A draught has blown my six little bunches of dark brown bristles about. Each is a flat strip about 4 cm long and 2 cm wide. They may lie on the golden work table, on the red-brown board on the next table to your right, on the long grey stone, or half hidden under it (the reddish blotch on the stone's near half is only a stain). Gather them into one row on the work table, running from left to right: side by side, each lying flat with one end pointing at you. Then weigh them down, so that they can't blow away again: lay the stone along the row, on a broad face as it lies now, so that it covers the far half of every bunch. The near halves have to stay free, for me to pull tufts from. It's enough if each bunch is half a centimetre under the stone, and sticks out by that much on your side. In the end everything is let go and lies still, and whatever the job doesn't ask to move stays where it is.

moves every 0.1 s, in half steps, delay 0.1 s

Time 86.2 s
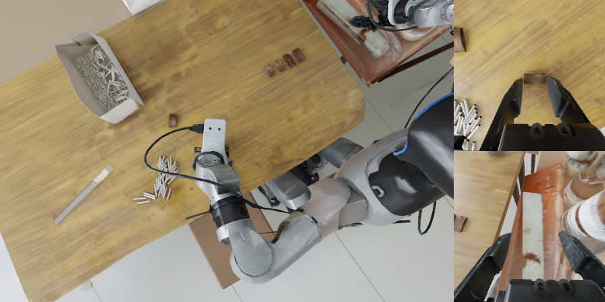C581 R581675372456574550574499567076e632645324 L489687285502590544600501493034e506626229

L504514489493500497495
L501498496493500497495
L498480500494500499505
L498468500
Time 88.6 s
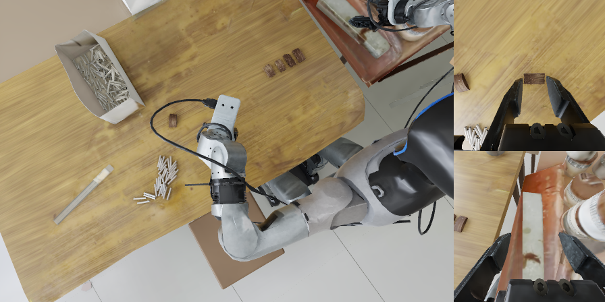C581 R581675372456574550574499567076e632645324 L496681296514591540595499470034e500632237

L524500551498530502500
L523502545498526502500
L519504542498526502500
L526506551498532502500
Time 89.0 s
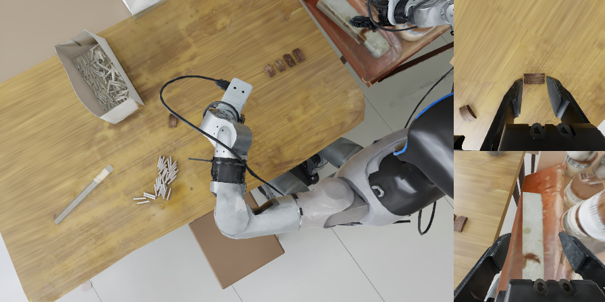C581 R581675372456574550574499567076e632645324 L500681305520591537589499454034e498636247

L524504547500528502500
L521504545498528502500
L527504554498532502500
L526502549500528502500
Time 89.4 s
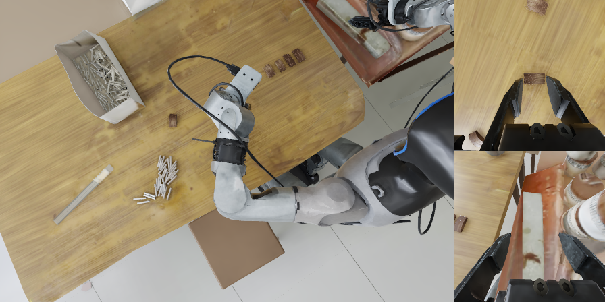C581 R581675372456574550574499567076e632645324 L506682314527591533579499439033e498638256

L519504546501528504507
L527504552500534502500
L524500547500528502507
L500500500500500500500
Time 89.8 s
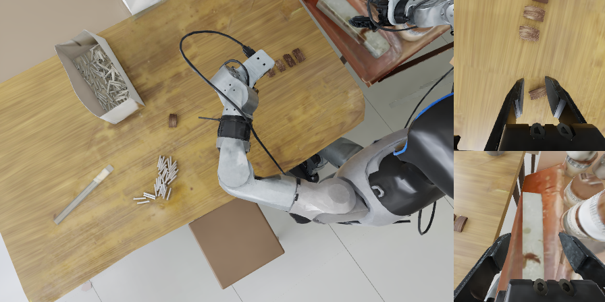C581 R581675372456574550574499567076e632645324 L511683323533591527566499425029e500640266

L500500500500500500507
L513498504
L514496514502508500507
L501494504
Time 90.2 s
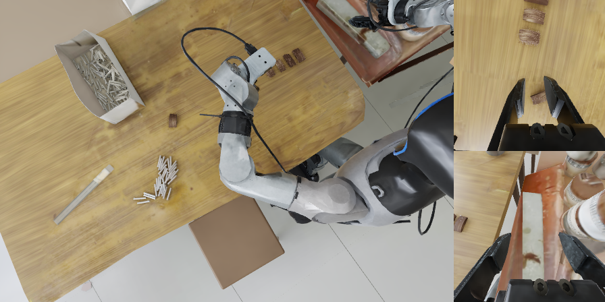C581 R581675372456574550574499567076e632645324 L512684324533591526565498424026e500640268

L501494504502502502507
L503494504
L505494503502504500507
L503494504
